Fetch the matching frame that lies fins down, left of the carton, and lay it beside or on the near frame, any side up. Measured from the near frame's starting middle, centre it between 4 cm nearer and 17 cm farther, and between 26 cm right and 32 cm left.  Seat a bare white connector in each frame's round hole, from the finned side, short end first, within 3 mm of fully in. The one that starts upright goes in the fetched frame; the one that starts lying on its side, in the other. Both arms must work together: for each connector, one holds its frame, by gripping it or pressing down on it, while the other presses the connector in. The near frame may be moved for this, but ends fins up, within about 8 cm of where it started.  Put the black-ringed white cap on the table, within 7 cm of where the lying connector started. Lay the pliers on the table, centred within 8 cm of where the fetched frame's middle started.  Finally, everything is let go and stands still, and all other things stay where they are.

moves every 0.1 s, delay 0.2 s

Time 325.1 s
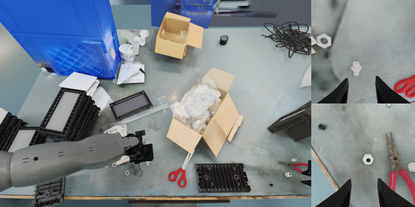C557 R661692271471594518550499586037e644607164 L488693290522598503597478512036e381603250 E500558

R498504500e491509501 L502503499
Re492509500 L501501499
R497500501
hold
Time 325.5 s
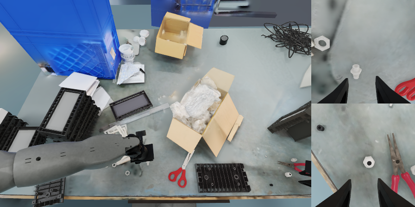C557 R661694271471594517550500587037e642609164 L488694290522598503597478511036e382604250 E500558

hold
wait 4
R500500501500502500500 L500502498501499500500
R499502502500505500500 L500504498
R498503502500506500500 L499506496502500501500
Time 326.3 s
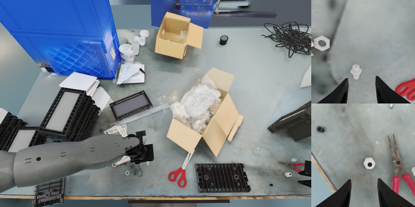C557 R660694271471594518550499586037e641611164 L488694290522598504597478511036e382604250 E500558

R498503502500506500500 L499507496
R498503502500506500500e485513499 L499506496502500500500
R498502502500506500500e485514500 L499505497502500500500
R496502503501506501500 L499506497
